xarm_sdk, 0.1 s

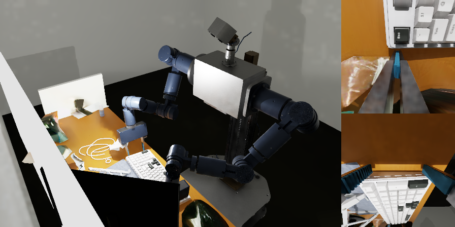R 438 -295 32, 3 20 -98, -99 14 0, 92. L 557 137 30, -1 -9 -100, -99 14 0, 0. Base. Head -22 51. Camera 1098 773 1141, -54 -63 -56, -76 65 0
right.set_servo_cartesian([438.1, -294.9, 32.4, -179.9, 11.5, -97.9])
right.set_gripper_position(846)
left.set_servo_cartesian([556.6, 137.2, 29.7, -179.9, -5.3, -98.2])
left.set_gripper_position(0)
base.move(0.0, 0.0, 0.0)
head.move(-21.9, 51.5)

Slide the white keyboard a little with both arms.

right.set_servo_cartesian([437.4, -296.7, 31.7, -179.7, 11.7, -97.2])
right.set_gripper_position(845)
left.set_servo_cartesian([553.8, 138.4, 31.5, -179.7, -6.5, -98.6])
left.set_gripper_position(370)
